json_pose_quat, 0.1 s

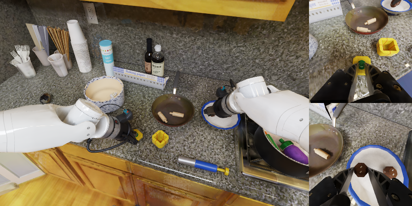R 663 -161 56, 48 21 -85, 41 -91 0, 32. L 475 157 50, 47 -30 -83, -54 -84 0, 12. Camera 87 -15 668, 68 15 -72, 21 -98 0
{"right": {"position": [0.663, -0.161, 0.056], "rotation": [0.055, -0.940, -0.201, -0.269], "gripper": 0.032}, "left": {"position": [0.475, 0.157, 0.050], "rotation": [0.082, 0.918, -0.267, 0.282], "gripper": 0.012}}

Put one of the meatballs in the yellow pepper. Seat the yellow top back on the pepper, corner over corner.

{"right": {"position": [0.651, -0.147, 0.072], "rotation": [0.060, -0.936, -0.219, -0.268], "gripper": 0.000}, "left": {"position": [0.471, 0.157, 0.083], "rotation": [0.084, 0.915, -0.269, 0.290], "gripper": 0.000}}
